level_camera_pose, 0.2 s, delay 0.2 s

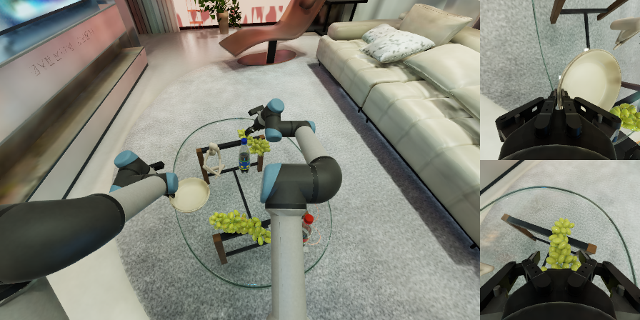R 52 743 896, -36 85 38, 78 6 62, 85. L -356 794 501, 32 95 4, 95 -32 6, 8. Camera 850, -2 74 67, 100 3 0
R513686474464585538578506562085 L411698375532595504595468506008

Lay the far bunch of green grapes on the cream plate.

L411703375531595504595468506000
